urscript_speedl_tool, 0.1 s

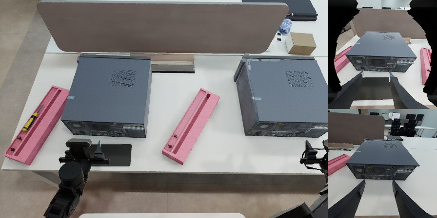R 568 774 304, 1 30 95, 100 -2 -1, 59. L -267 783 303, 4 32 95, 100 -1 -4, 59. Camera 999, 1 86 50, 100 -1 0

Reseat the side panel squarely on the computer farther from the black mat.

speedl(in_tool([-0.005, -0.006, 0.001, 0.00, 0.00, 0.00]), a=5) # right
rq_move(82) # right
speedl(in_tool([0.002, 0.004, -0.003, 0.00, 0.00, 0.00]), a=5) # left
rq_move(82) # left
